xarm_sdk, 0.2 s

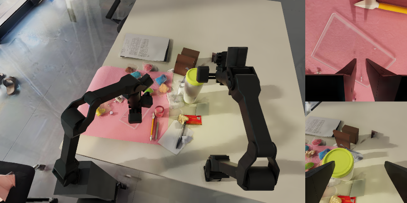R 357 -317 283, 76 -2 -65, -3 -100 1, 86. L 302 32 41, 0 0 -100, -100 -4 0, 15. Camera -125 -46 856, 51 -1 -86, -2 -100 0
right.set_servo_cartesian([357.1, -317.4, 283.2, 179.4, -49.2, -1.0])
right.set_gripper_position(850)
left.set_servo_cartesian([301.8, 32.1, 41.4, 179.9, 0.1, -87.8])
left.set_gripper_position(149)

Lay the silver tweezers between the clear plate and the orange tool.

right.set_servo_cartesian([357.1, -317.4, 283.4, 179.4, -49.2, -1.0])
left.set_servo_cartesian([299.3, 26.4, 41.9, 179.9, 0.1, -92.8])
left.set_gripper_position(150)
